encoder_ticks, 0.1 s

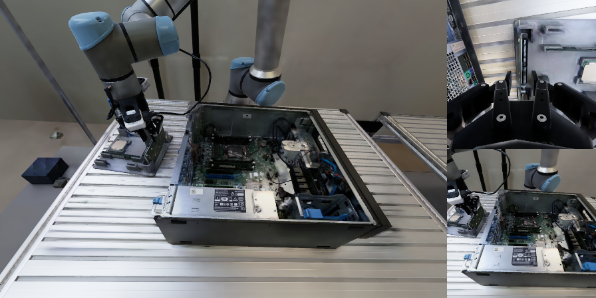R joints 29 -81 117 -119 -90 -52, 337 -328 106, -7 9 -99, -14 -99 -8, 34. Camera 756 -118 497, -70 6 -72, 1 100 7
2383,1123,3380,690,1019,1451,34

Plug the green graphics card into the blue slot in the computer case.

2383,1140,3391,663,1018,1451,34
